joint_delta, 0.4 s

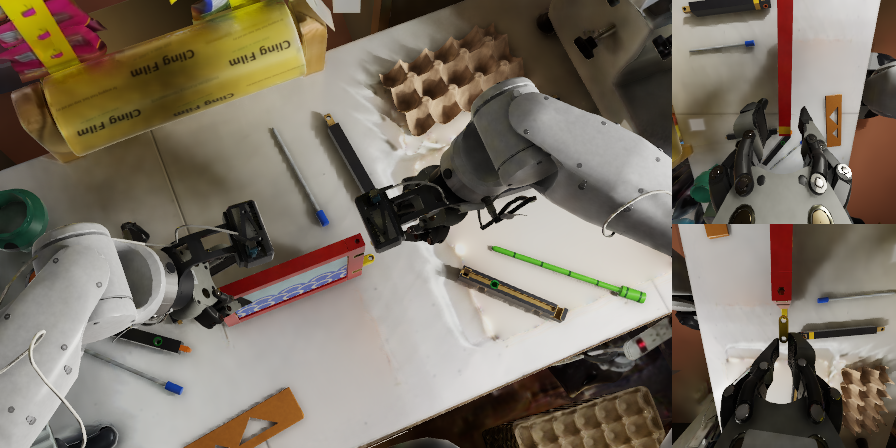R joints 34 -35 -23 -94 9 -53 56, 433 -185 132, 1 51 -86, 100 -1 0, 11. L joints 137 59 -147 -90 -17 -42 -41, 436 40 173, 1 -50 -87, -100 0 -1, 39. Camera 200 2 1063, 28 -12 -95, -39 -92 0

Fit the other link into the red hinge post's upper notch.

R500500500500500500500489 L528500479503513506498501
